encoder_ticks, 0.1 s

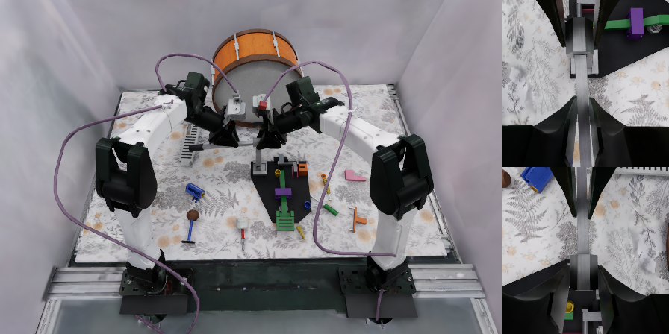R joints 27 113 91 -29 -50 -43, 378 11 159, 2 86 -51, 100 -2 0, 28. L joints -16 113 98 -57 51 66, 377 81 159, -4 -80 -59, -100 4 2, 13. Camera -126 23 853, 51 2 -86, 0 -100 -2
2350,3331,3079,1720,1477,1559,28,1862,3336,3160,1394,2633,2804,13

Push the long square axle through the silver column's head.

2350,3331,3079,1721,1477,1559,0,1859,3335,3154,1404,2636,2805,12
